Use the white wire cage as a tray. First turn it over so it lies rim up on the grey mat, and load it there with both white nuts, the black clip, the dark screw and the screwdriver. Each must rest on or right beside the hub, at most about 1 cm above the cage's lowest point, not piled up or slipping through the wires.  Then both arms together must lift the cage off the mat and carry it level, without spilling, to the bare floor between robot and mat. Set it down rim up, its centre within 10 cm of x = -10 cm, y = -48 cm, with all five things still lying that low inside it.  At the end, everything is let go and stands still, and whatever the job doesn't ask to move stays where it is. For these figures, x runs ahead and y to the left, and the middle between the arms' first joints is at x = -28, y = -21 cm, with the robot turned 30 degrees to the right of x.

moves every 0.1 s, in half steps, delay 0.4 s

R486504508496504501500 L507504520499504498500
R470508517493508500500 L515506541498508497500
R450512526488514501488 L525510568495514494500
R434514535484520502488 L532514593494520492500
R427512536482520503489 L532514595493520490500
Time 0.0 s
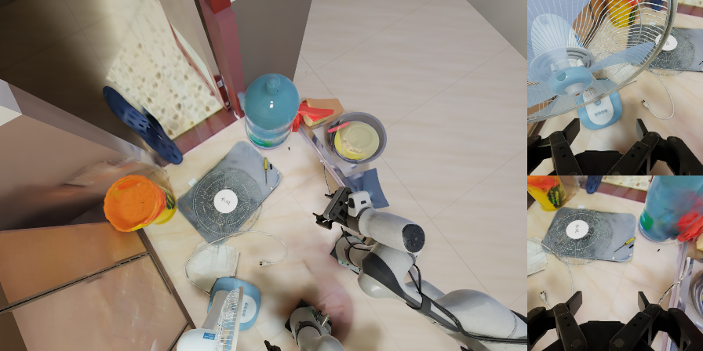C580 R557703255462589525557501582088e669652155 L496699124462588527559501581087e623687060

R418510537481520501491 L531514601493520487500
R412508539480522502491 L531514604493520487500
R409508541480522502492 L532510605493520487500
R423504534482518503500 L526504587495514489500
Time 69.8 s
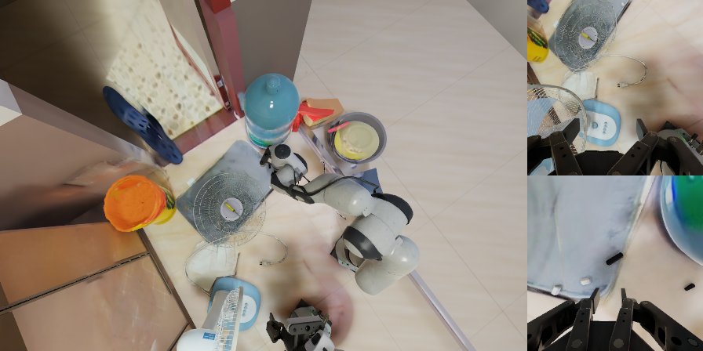C580 R521785309502600501550498587037e586649238 L518704153473595518596528494087e570670029

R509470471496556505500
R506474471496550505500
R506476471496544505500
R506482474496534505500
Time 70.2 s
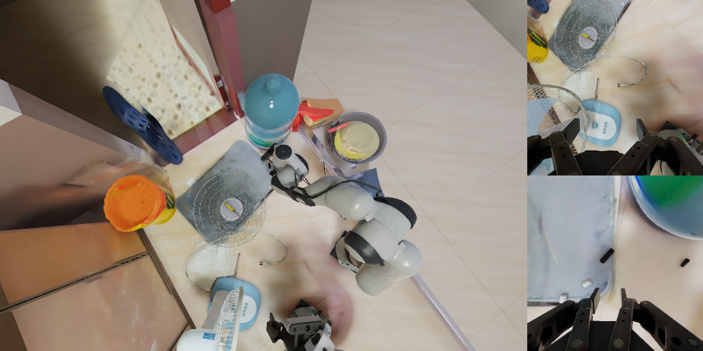C580 R522782308502600502572497570037e586647235 L518704153473595518596528494087e570670029

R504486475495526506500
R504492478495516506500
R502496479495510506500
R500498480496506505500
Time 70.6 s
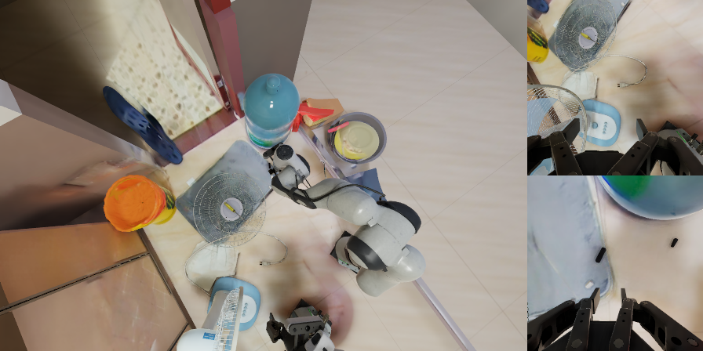C580 R523779307503600502586497552037e586644232 L518704153473595518596528494087e570670029

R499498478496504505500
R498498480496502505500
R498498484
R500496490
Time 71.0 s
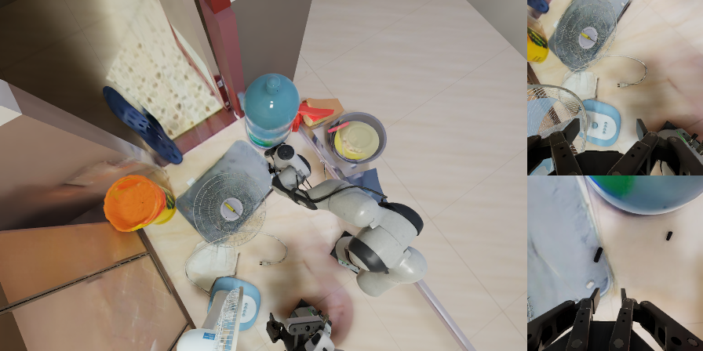C580 R524778307502600502588497547037e587644231 L518704153473595518596528494087e570670029

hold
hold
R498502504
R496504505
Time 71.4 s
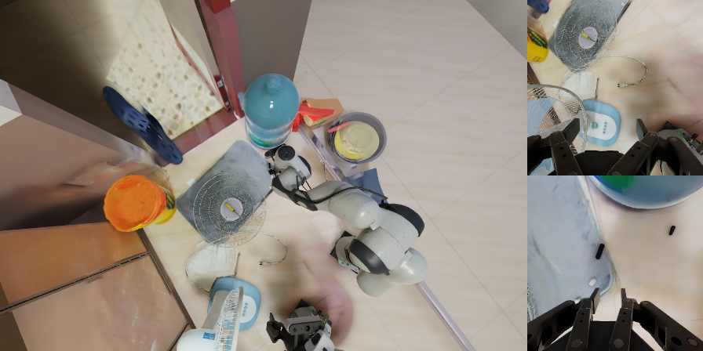C580 R524778304501600500589499545037e587643230 L518704153473595518596528494087e570670029

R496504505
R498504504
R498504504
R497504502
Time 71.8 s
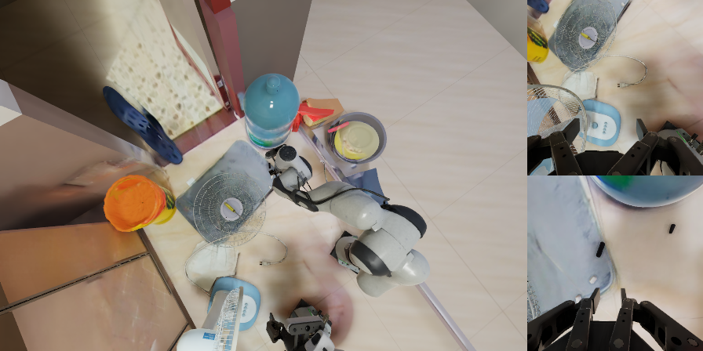C580 R524777304500600500589500546037e588642230 L518704153473595518596528494087e570670029

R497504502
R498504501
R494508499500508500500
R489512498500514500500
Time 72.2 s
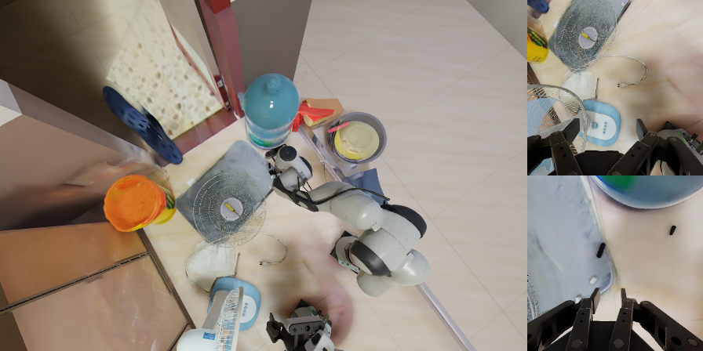C580 R524777304500600500589500546037e588642229 L518704153473595518596528494087e570670029

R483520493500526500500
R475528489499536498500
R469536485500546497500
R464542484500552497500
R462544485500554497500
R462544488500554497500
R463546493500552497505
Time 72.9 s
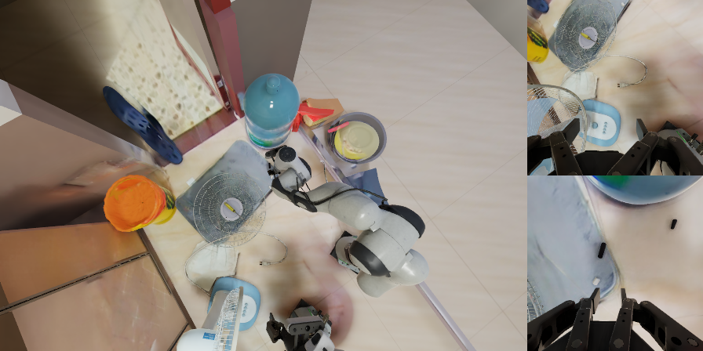C580 R521779302499600499594501534037e586643229 L518704153473595518596528494087e570670029

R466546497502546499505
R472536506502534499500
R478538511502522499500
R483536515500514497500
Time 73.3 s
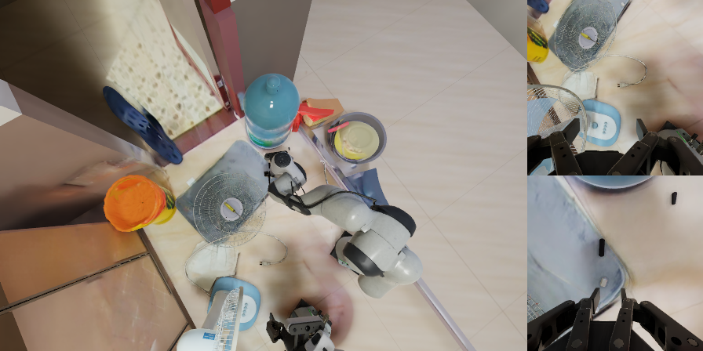C580 R517785298499600499599501510037e582645229 L518704153473595518596528494087e570670029

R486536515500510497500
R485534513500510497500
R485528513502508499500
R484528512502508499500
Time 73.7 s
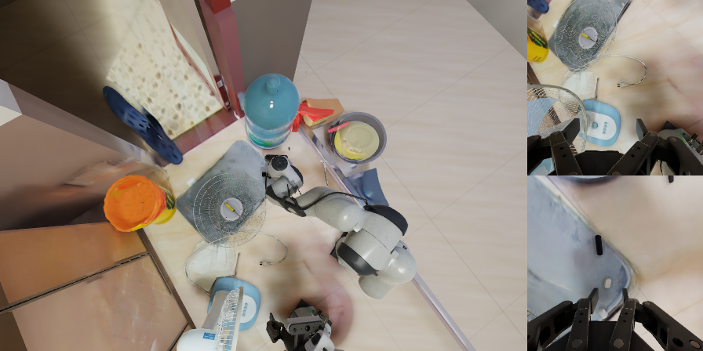C580 R515789297499600499600501499042e579648229 L518704153473595518596528494087e570670029

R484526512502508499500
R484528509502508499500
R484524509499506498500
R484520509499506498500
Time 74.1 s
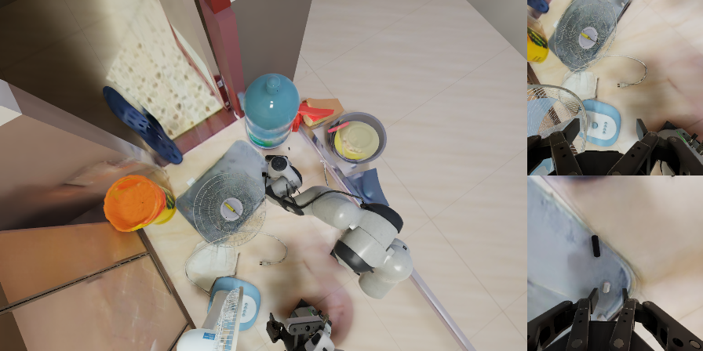C580 R516793297500600500600500498042e577650230 L518704153473595518596528494087e570670029

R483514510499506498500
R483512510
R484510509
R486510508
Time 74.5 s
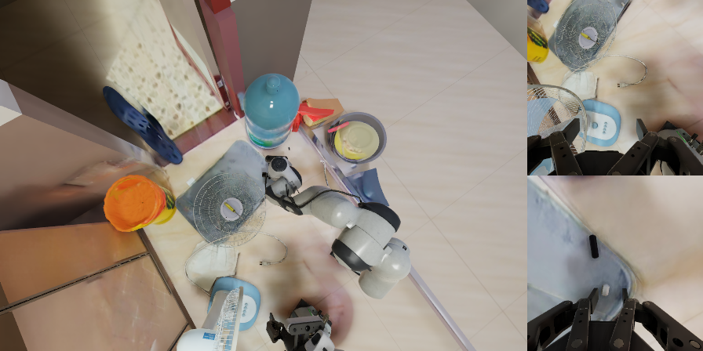C580 R516795297500600500600500497042e577651231 L518704153473595518596528494087e570670029

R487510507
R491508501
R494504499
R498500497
